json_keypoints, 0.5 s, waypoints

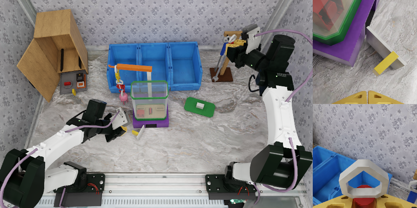R 410 -269 371, 81 54 -22, 55 -83 -1, 16. L 213 133 77, 25 -62 -74, -93 -37 0, 0. Camera -153 -5 943, 49 0 -87, 0 -100 0
{"right": {"points": [313.1, -334.1, 397.6, 400.5, -254.0, 371.5, 420.4, -283.9, 371.3]}, "left": {"points": [183.3, 207.8, 165.7, 203.7, 129.4, 76.6, 222.3, 136.7, 76.7]}}

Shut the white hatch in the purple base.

{"right": {"points": [355.9, -429.9, 316.9, 455.0, -365.8, 292.8, 464.5, -383.4, 293.5]}}
